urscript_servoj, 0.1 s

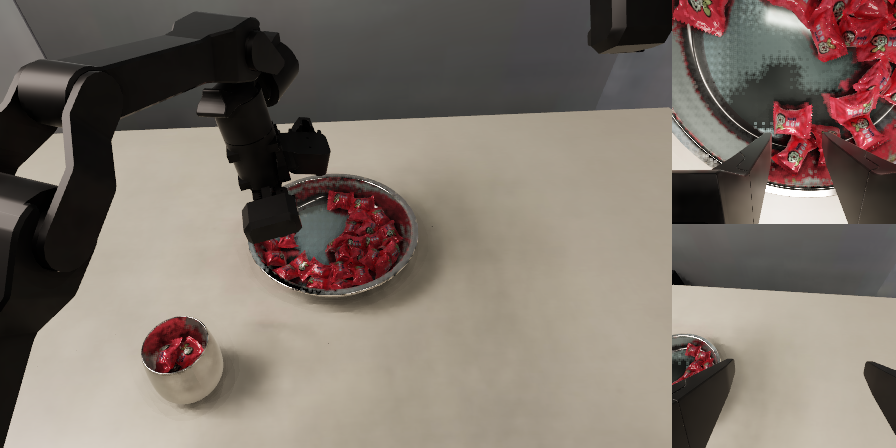R joints -1 70 77 -46 -1 0, 351 -286 309, 78 0 -63, -1 -100 -1, 86. L joints -25 141 127 -73 7 59, 436 56 51, 0 -14 -99, -100 -10 1, 34. Camera 0 16 464, 71 -6 -70, -11 -99 -3
servoj([-0.0255, 1.2151, 1.3367, -0.8035, -0.0213, -0.0021]) # right
rq_move(0) # right
servoj([-0.4288, 2.4537, 2.2237, -1.2785, 0.1278, 1.0343]) # left
rq_move(155) # left

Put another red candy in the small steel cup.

servoj([-0.4270, 2.4600, 2.2369, -1.2835, 0.1303, 1.0367]) # left
